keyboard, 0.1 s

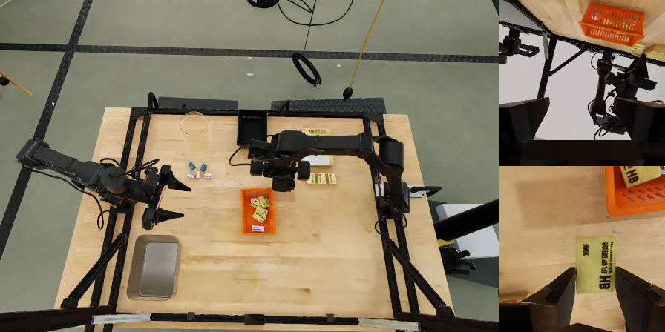R 100 928 373, -2 100 6, -100 -3 9, 27. L -181 808 242, 96 21 -17, 12 25 96, 80. Camera 1009, 0 92 40, 100 0 0

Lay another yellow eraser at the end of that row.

R> d15 f8 w5 k1 q1 x27
